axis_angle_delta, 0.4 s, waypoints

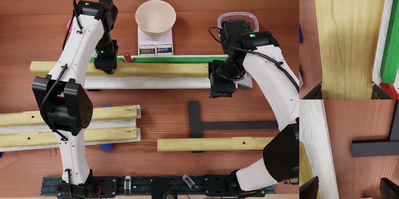R 320 -182 142, -2 15 -99, -100 5 3, 68. L 409 172 130, -9 3 -100, 100 -2 -9, 43. Camera 62 22 783, 32 1 -95, -1 -100 -2

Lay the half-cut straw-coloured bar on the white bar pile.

right position: -8.8 -7.1 -0.3; rotation: 0.35 -0.38 0.86 2.8; gripper: 6.8
left position: -5.5 6.9 6.1; rotation: -0.46 -0.86 0.20 5.0; gripper: 2.5
